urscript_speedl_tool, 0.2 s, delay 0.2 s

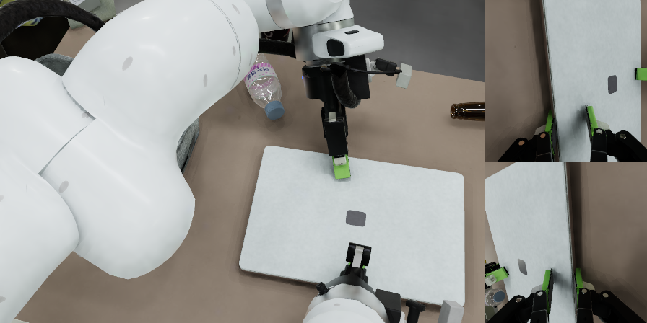R 150 723 319, 25 74 62, -17 67 -73, 30. L 151 720 500, 18 76 -63, -16 -61 -78, 40. Camera 747, 0 81 58, 100 0 0

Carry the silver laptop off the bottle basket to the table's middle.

speedl(in_tool([0.004, 0.005, -0.003, 0.01, -0.01, -0.02]), a=5) # right
rq_move(242) # right
speedl(in_tool([0.001, 0.000, -0.004, 0.00, 0.00, 0.00]), a=5) # left
rq_move(239) # left
